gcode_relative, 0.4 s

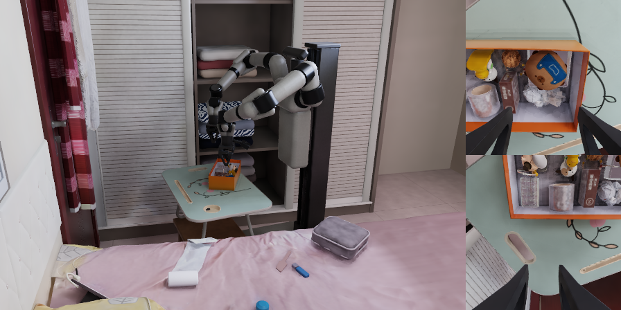R 310 -243 192, 1 0 -100, 48 88 1, 27. L 298 -77 131, 0 -1 -100, 48 88 -1, 59. Camera 927 1695 851, -33 -88 -34, -94 35 0

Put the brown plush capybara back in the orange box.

T1 G91 G1 X0.0 Y0.0 Z0.0 A0.0 B0.0 C0.0 S27.3
T2 G91 G1 X0.6 Y-0.3 Z-0.8 A0.1 B0.2 C0.0 S60.6
